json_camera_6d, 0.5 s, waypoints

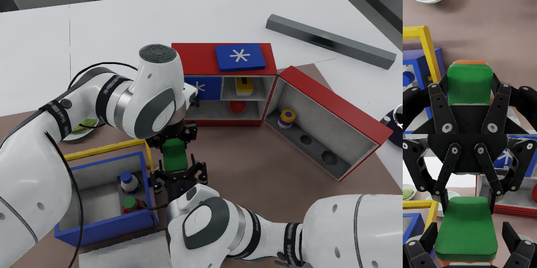R -72 71 741, -20 -61 77, 98 -16 12, 88. L -82 40 760, -1 56 83, 98 -17 12, 67. Camera 834, 0 -55 -83
{"right": {"position": [-0.072, 0.071, 0.741], "rotation": [-0.055, -0.776, -0.629, 0.979, -0.165, 0.118], "gripper": 0.088}, "left": {"position": [-0.082, 0.040, 0.760], "rotation": [-0.209, -0.814, 0.541, 0.978, -0.168, 0.125], "gripper": 0.067}}

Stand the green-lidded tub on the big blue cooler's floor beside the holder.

{"right": {"position": [-0.058, 0.110, 0.702], "rotation": [-0.052, -0.778, -0.626, 0.980, -0.161, 0.118], "gripper": 0.085}, "left": {"position": [-0.082, 0.026, 0.742], "rotation": [-0.211, -0.816, 0.537, 0.977, -0.172, 0.122], "gripper": 0.026}}
